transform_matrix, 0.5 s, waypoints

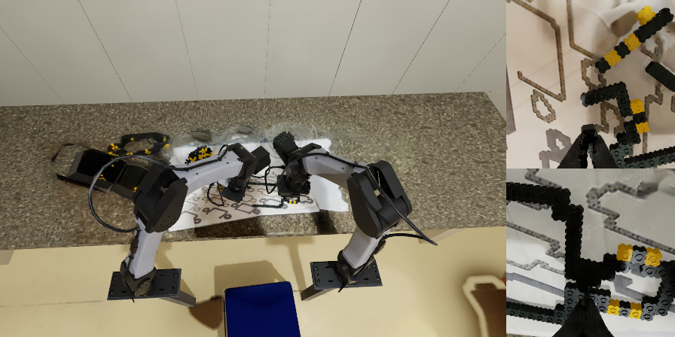R 259 -151 30, -3 13 -99, -3 -99 -13, 0. L 272 37 35, 7 19 -98, 92 -39 -1, 6. Camera -125 -7 873, 51 -3 -86, -5 -100 1
right matrix: 0.999 -0.034 -0.032 0.259 -0.030 -0.991 0.130 -0.151 -0.036 -0.129 -0.991 0.030; gripper: 0.000
left matrix: 0.382 0.921 0.073 0.272 0.902 -0.389 0.186 0.037 0.200 -0.005 -0.980 0.035; gripper: 0.006

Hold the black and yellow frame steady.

right matrix: 1.000 -0.029 0.006 0.267 -0.030 -0.989 0.148 -0.147 0.001 -0.148 -0.989 0.018
left matrix: 0.369 0.927 0.069 0.273 0.908 -0.375 0.186 0.040 0.199 -0.006 -0.980 0.021; gripper: 0.002
